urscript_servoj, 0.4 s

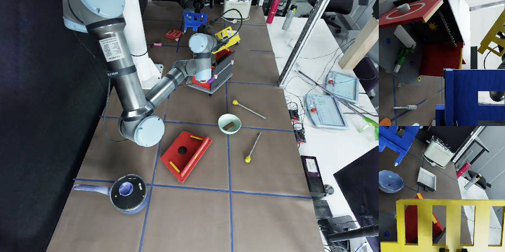R joints 46 -69 109 -30 110 -19, 514 -121 370, 41 76 -50, 81 -5 58, 22. L joints -47 -102 -103 -183 -136 -107, 360 203 320, -7 -89 -46, -4 -46 89, 9. Camera 404 -1125 1024, -3 57 -82, 100 7 1
servoj([0.8101, -1.2006, 1.9094, -0.5259, 1.9276, -0.3380]) # right
rq_move(190) # right
servoj([-0.8239, -1.7717, -1.7950, -3.1994, -2.3745, -1.8645]) # left
rq_move(228) # left

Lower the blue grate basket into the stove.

servoj([0.7833, -1.1354, 1.7968, -0.3276, 1.8871, -0.1429]) # right
rq_move(255) # right
servoj([-0.8012, -1.8630, -1.7160, -3.3659, -2.3677, -1.9541]) # left
rq_move(255) # left
